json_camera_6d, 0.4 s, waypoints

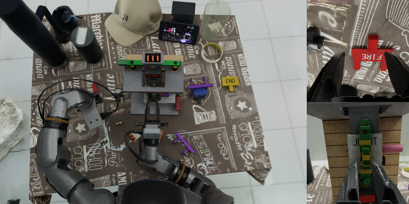R -3 -1 745, 3 -100 5, 100 3 2, 17. L -213 5 847, 2 9 100, -92 39 -1, 48. Camera 873, -2 -27 -96
{"right": {"position": [-0.003, -0.001, 0.745], "rotation": [0.017, -0.048, -0.999, 0.999, 0.028, 0.016], "gripper": 0.017}, "left": {"position": [-0.213, 0.005, 0.847], "rotation": [0.392, 0.916, -0.088, -0.920, 0.392, -0.013], "gripper": 0.048}}

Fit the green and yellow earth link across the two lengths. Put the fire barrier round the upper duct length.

{"right": {"position": [-0.002, 0.000, 0.744], "rotation": [0.007, -0.034, -0.999, 0.999, 0.040, 0.006], "gripper": 0.016}, "left": {"position": [-0.227, 0.008, 0.853], "rotation": [0.411, 0.908, -0.080, -0.910, 0.404, -0.094], "gripper": 0.048}}
